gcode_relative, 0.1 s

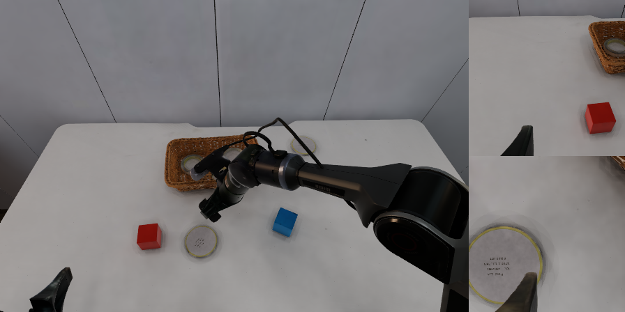R 344 27 113, 25 23 -94, 70 -72 1, 99. L 117 301 304, 87 -2 -50, -2 -100 0, 100. Camera 5 16 688, 64 -3 -77, -5 -100 0

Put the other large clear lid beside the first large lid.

T1 G91 G1 X8.2 Y-10.4 Z0.2 A0.1 B-0.1 C-1.3 S99.6
